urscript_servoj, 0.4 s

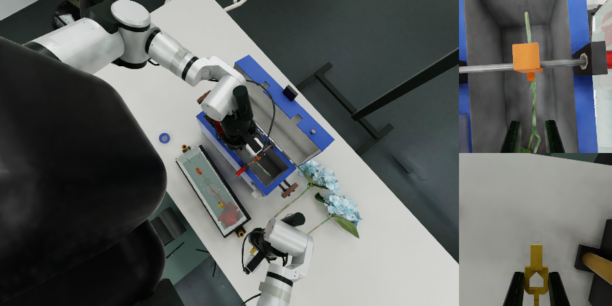R joints -26 -48 32 -90 -50 90 108, 199 -317 52, -33 -7 -94, -20 98 0, 24. L joints -73 43 -68 -94 70 59 110, 354 8 179, 4 -37 -93, -100 -5 -3, 23. Camera 202 -124 894, 12 18 -98, 82 -58 0
servoj([-0.4484, -0.8406, 0.5560, -1.5702, -0.8739, 1.5630, 1.8901]) # right
rq_move(186) # right
servoj([-1.2803, 0.7537, -1.1906, -1.6442, 1.2244, 1.0233, 1.9272]) # left
rq_move(187) # left

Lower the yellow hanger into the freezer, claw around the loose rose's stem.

rq_move(255) # right
servoj([-1.3050, 0.7777, -1.1709, -1.6840, 1.2517, 1.0540, 1.9104]) # left
rq_move(127) # left
